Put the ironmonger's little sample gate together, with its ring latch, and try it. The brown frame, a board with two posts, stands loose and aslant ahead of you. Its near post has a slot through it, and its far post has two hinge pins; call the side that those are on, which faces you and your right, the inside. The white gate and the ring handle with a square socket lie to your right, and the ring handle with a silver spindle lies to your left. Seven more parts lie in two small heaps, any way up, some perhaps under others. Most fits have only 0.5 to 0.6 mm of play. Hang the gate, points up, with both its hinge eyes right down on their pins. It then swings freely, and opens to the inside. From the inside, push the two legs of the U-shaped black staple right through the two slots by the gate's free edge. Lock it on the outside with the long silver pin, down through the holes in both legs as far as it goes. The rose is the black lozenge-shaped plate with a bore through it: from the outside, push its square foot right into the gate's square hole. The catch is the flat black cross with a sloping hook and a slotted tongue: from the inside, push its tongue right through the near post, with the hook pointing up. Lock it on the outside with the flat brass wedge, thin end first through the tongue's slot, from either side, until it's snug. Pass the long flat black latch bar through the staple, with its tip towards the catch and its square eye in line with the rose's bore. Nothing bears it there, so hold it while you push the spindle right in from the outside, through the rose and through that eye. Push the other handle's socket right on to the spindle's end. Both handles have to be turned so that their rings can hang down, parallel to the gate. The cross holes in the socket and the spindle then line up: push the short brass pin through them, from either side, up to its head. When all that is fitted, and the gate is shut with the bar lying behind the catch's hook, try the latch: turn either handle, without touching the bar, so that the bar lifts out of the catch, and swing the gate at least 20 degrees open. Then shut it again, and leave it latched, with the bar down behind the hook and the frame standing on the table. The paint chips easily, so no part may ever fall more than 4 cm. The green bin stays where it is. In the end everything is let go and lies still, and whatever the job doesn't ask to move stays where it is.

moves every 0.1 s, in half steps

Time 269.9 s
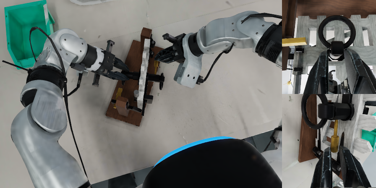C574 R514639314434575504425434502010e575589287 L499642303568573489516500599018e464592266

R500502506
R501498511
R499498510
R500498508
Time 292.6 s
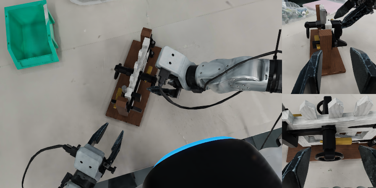C574 R511641303428565524534504594065e583592282 L489637272544515588589499455034e440595218

R483500507
R486508506
R488506505
R491506503
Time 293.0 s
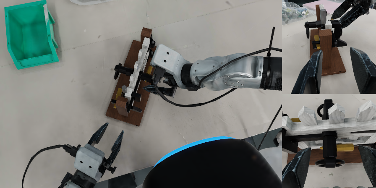C574 R509642304428565522534505594065e581593283 L489637272544515588589499455034e440595218

R495504503
R497502503
hold
hold
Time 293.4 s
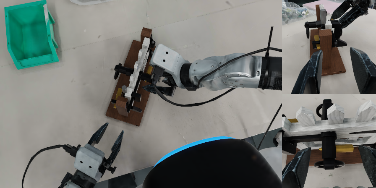C574 R508642304428565523534505594065e581594283 L489637272544515588589499455034e440595218

hold
hold
hold
hold
